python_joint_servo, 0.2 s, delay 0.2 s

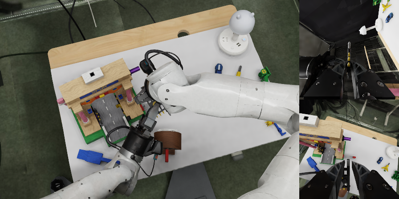R joints -14 -35 1 -118 130 39 -65, 419 -141 297, 39 7 -92, 32 -95 7, 18. L joints 61 -70 3 -76 56 40 41, 379 -136 269, 71 -66 25, 38 6 -92, 6. Camera 83 -37 1230, 31 -8 -95, -26 -96 0
right.servo_j([-0.248, -0.604, 0.009, -2.054, 2.262, 0.682, -1.135])
right.gripper.move(0.018)
left.servo_j([1.068, -1.226, 0.053, -1.326, 0.984, 0.692, 0.716])
left.gripper.move(0.006)

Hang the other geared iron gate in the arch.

right.servo_j([-0.238, -0.591, 0.014, -2.079, 2.277, 0.678, -1.154])
right.gripper.move(0.020)
left.gripper.move(0.000)
